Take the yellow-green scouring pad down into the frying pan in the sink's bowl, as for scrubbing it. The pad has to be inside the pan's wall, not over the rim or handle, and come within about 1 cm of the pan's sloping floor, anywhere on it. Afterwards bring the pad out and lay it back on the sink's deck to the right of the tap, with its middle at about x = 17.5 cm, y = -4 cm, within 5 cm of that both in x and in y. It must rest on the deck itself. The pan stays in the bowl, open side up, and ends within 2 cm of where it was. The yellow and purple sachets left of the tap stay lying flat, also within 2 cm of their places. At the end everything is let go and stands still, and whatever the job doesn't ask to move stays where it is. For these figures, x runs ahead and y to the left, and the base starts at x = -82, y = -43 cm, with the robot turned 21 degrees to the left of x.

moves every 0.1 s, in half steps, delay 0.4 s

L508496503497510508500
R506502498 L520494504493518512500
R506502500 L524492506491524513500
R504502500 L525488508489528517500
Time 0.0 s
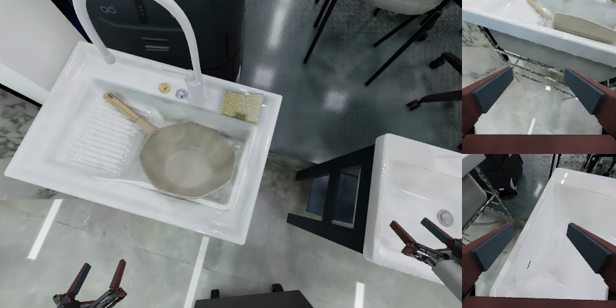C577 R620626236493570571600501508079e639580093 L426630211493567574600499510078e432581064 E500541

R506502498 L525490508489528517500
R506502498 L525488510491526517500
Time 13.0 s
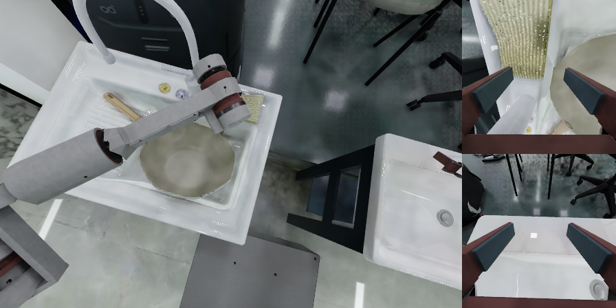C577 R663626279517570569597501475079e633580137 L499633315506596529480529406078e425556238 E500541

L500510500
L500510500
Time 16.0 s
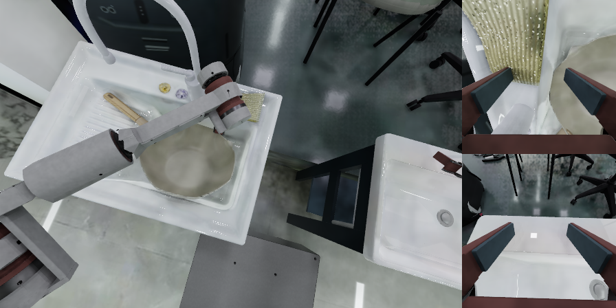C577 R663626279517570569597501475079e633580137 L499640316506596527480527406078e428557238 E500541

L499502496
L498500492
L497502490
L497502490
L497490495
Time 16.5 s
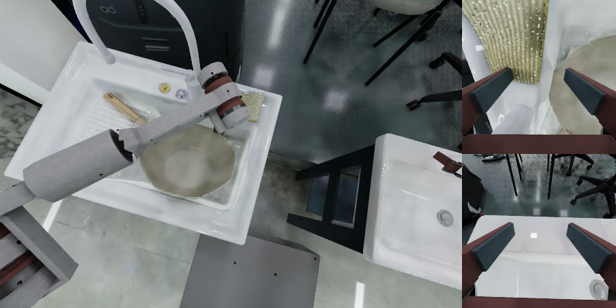C577 R663626279517570569597501475079e633580137 L500640316506596527480528406078e428557238 E500541

L498478499
L502460508484502502500
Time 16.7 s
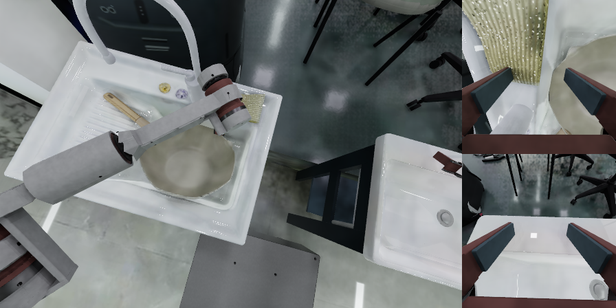C577 R663626279517570569597501475079e633580137 L500640315506596527480528406078e427557237 E500541

L504448515467502507500
L503458528476498504500
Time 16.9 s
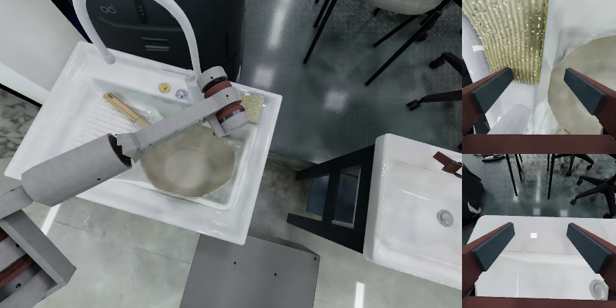C577 R663626279517570569597501475079e633580137 L499640314505596527480527406078e427558237 E500541

L505478528490498501500
L499490521492500502500
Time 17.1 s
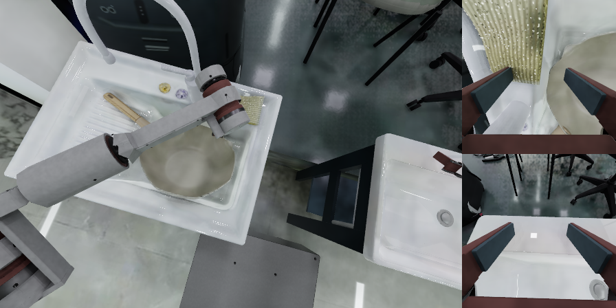C577 R663626279517570569597501475079e633580137 L497638312503598520479520404078e429555240 E500541

L499490519492500502500
L498490517492500502500
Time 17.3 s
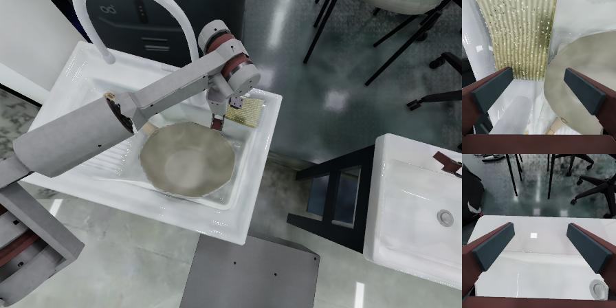C577 R663626279517570569597501475079e633580137 L499631316503599511479511403078e434550246 E500541

L498492517492500502500
L500494515494500502500
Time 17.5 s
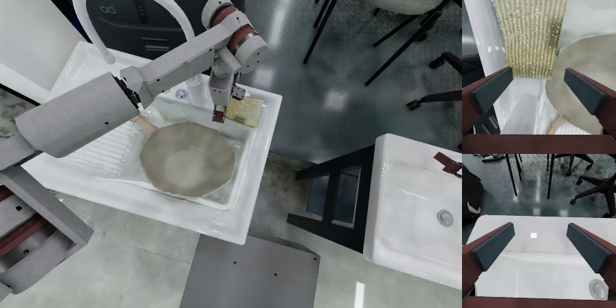C577 R663626279517570569597501475079e633580137 L498632317501600507478507403078e437547249 E500541

L501494512496500501500
L499494513496500501500
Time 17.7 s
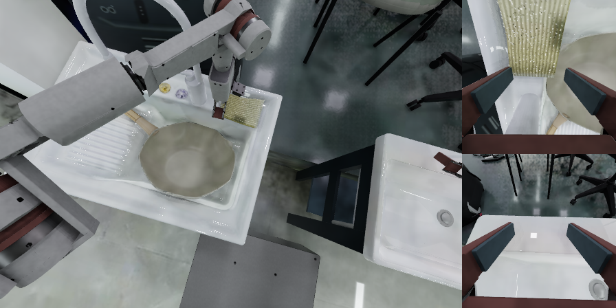C577 R663626279517570569597501475079e633580137 L498631319500600504478504402078e440544251 E500541

L499494511496500501500
L500496506
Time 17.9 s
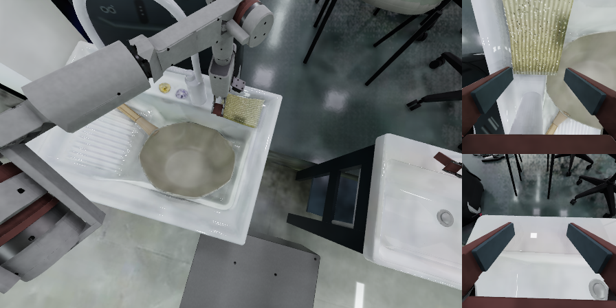C577 R663626279517570569597501475079e633580137 L498630321499600501478501402078e443542253 E500541

L501502502
L500506500
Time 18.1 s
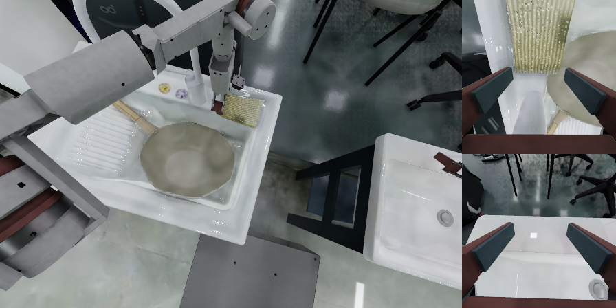C577 R663626279517570569597501475079e633580137 L497630321499600499478499402078e445540254 E500541

L500508500
L502510499
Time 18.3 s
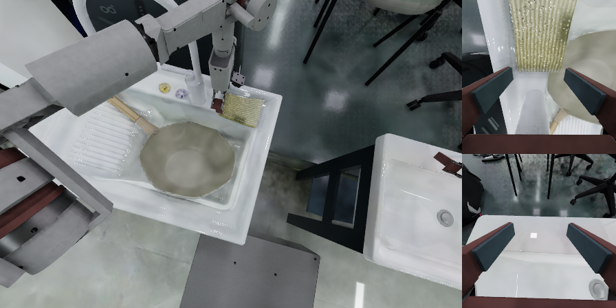C577 R663626279517570569597501475079e633580137 L497630322498600499478498402078e446538254 E500541

L501508502
L500508500
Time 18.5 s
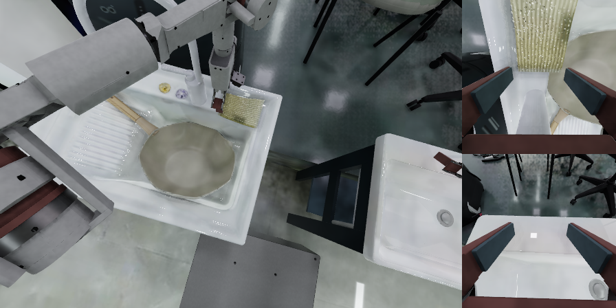C577 R663626279517570569597501475079e633580137 L497630322499600499478498402078e446538255 E500541

L500508500502500499500
L500508500
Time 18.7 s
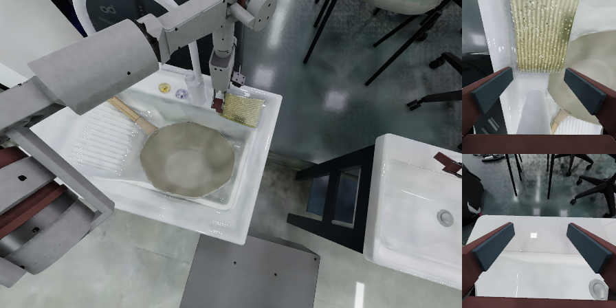C577 R663626279517570569597501475079e633580137 L498631322499600499478498402078e447538254 E500541

L500510500
L500508500
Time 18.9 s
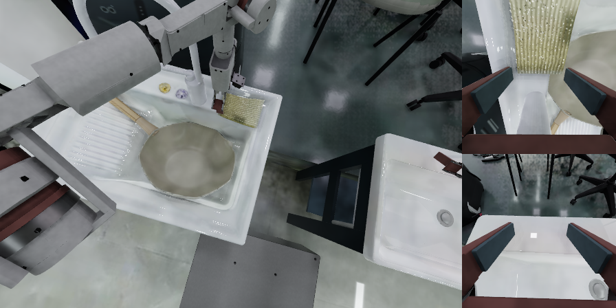C577 R663626279517570569597501475079e633580137 L498632322499600499478498402078e447539254 E500541

hold
hold
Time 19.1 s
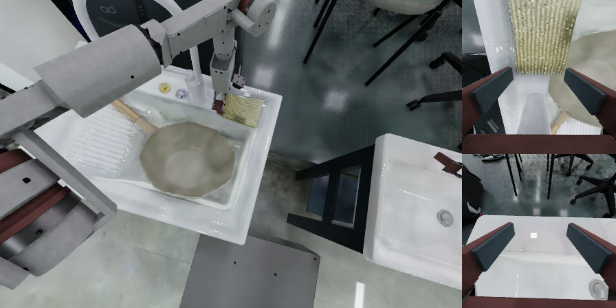C577 R663626279517570569597501475079e633580137 L498632322499600499478499402078e447539254 E500541

hold
hold
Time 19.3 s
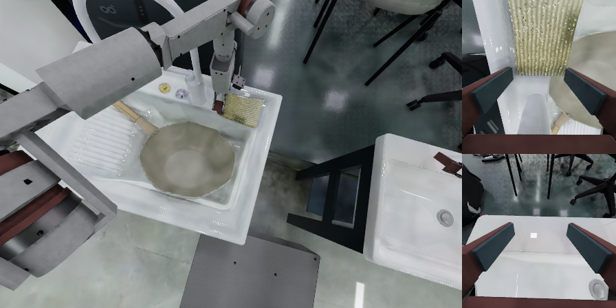C577 R663626279517570569597501475079e633580137 L498633323499600499478499402078e447539254 E500541

L498506494502506499500
L499512488504514499500
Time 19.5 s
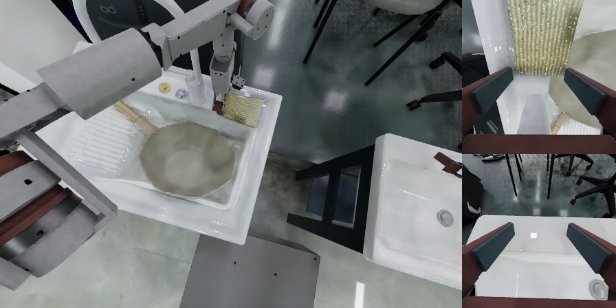C577 R663626279517570569597501475079e633580137 L498633322499600499478499402078e447540254 E500541

L500516492506508498500
L497520497506502498500
L499514498
L499512498
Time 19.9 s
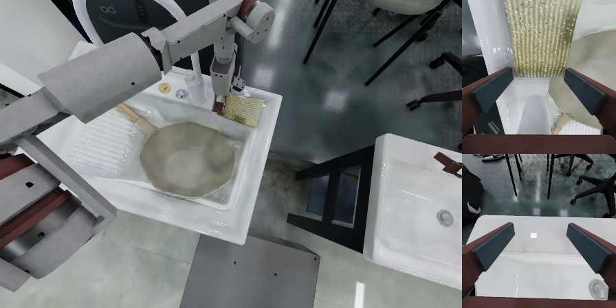C577 R663626279517570569597501475079e633580137 L498634321500600501473501404078e445541253 E500541

L501512502
L499514502
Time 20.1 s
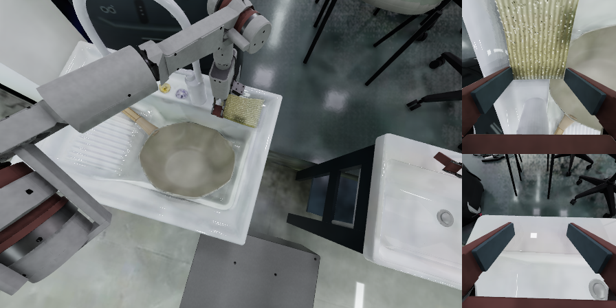C577 R663626279517570569597501475079e633580137 L498636321501600503472503404078e443543252 E500541

L501512502502500499500
L500508500
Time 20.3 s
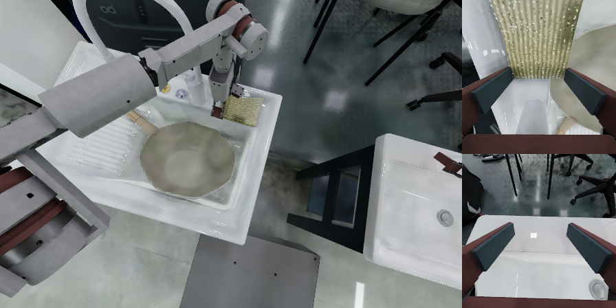C577 R663626279517570569597501475079e633580137 L498637321501600504472504404078e443544251 E500541

L498508501504498499500
L501508502506500498500
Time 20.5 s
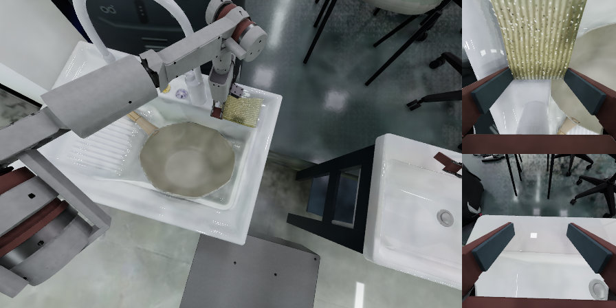C577 R663626279517570569597501475079e633580137 L498639321501600504472504404078e444544251 E500541

L500504500502500499490
L499498498500500500490
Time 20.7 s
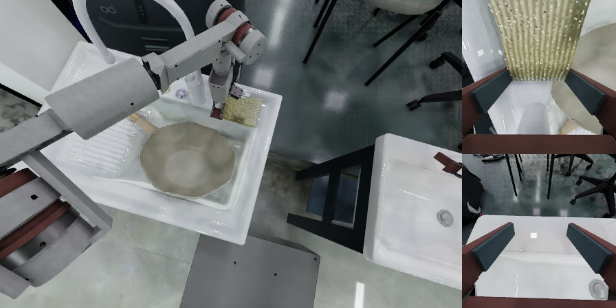C577 R663626279517570569597501475079e633580137 L498640321501600504472504404078e443544250 E500541

L500498500500500500491
L498502499500500500495
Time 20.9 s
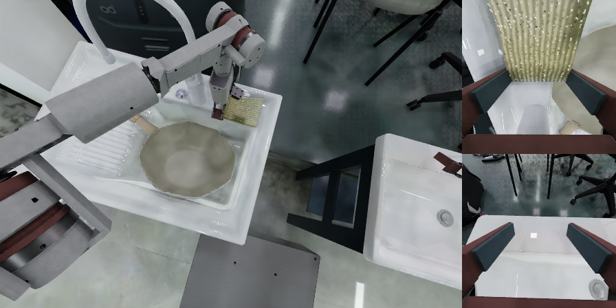C577 R663626279517570569597501475079e633580137 L498640322502600507473507404078e443545250 E500541

L498486499500500500495
L499470498500500500495
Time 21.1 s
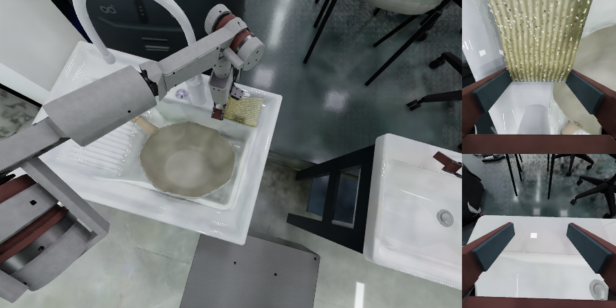C577 R663626279517570569597501475079e633580137 L499640322502600508473508404073e442545249 E500541

L501480502500500500505
L501496502
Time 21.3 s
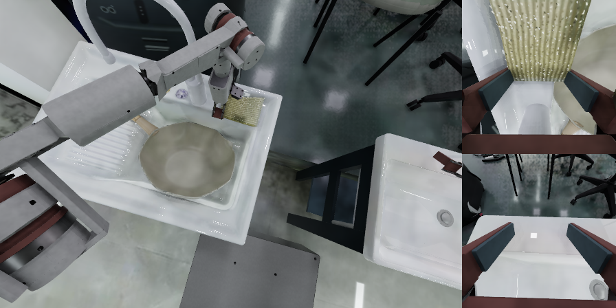C577 R663626279517570569597501475079e633580137 L499640322502600508472508404073e442545249 E500541

hold
hold
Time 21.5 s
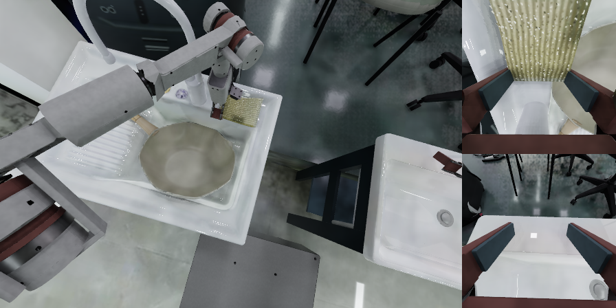C577 R663626279517570569597501475079e633580137 L498637321501600507472507404073e441545249 E500541

hold
L490474463
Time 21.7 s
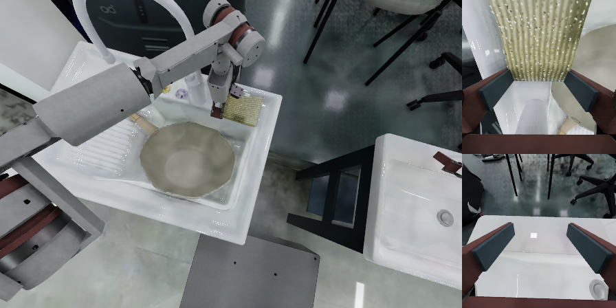C577 R663626279517570569597501475079e633580137 L498637321501600507473507404073e440545250 E500541

L478448427
L483470443
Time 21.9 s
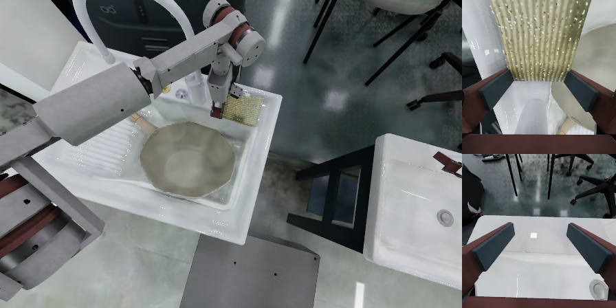C577 R663626279517570569597501475079e633580137 L498637321501600507473507404073e439546249 E500541

L487498466497500503500
L492502471495498503500
L493500475497498503500
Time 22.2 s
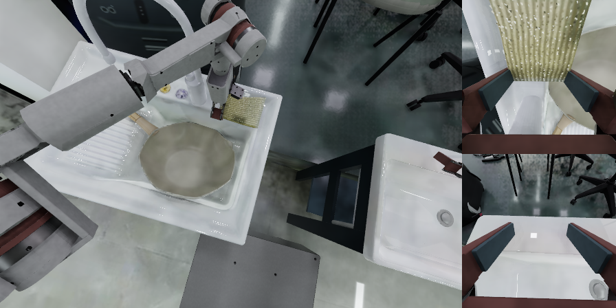C577 R663626279517570569597501475079e633580137 L497630314502600507473507404073e434548247 E500541

L493502473497500503500
L493502473497500503500
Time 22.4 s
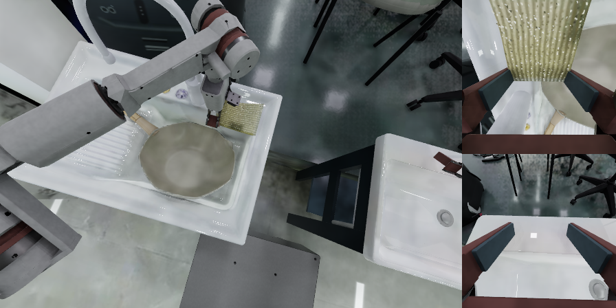C577 R663626279517570569597501475079e633580137 L494630310500600506473506404073e431550245 E500541

L491502473495498503500
L493502475
